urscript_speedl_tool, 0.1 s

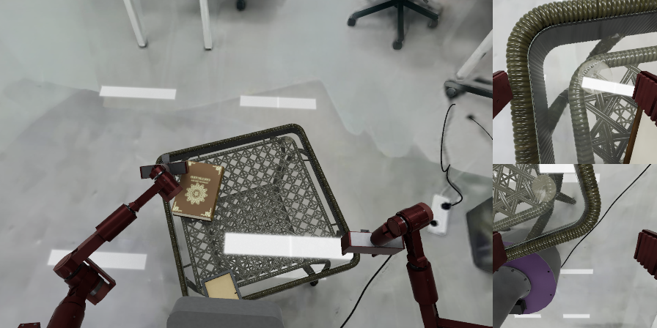R 388 1141 282, -2 100 2, 100 2 -4, 92. L -282 1219 631, -7 86 50, 99 0 14, 89. Camera 1248, 1 88 47, 100 -2 0

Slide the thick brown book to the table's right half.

speedl(in_tool([0.000, 0.000, 0.000, 0.00, 0.00, 0.00]), a=5) # right
rq_move(0) # right
speedl(in_tool([0.011, 0.061, 0.003, -0.09, 0.01, 0.17]), a=5) # left
rq_move(5) # left
